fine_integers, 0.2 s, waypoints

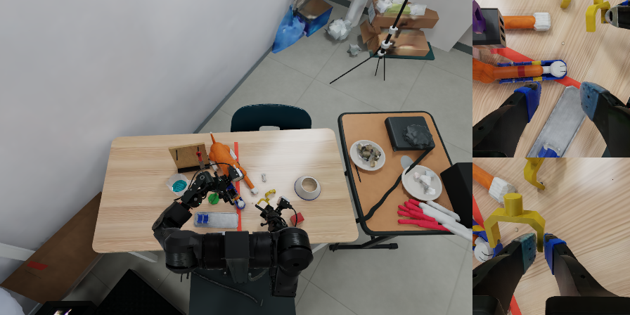R 242 -136 60, 63 8 -77, -42 -79 -44, 6. L 288 12 159, 11 -52 -85, -89 -43 15, 35. Camera -122 -6 1276, 46 1 -89, -2 -100 -1
24159,-13564,5957,-25815,8226,-8847,605,28795,1154,15923,23044,-13695,5222,3505

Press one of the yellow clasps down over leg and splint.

23920,-11720,6239,-25455,6210,-10354,0,28797,1132,15923,23043,-13693,5221,3388
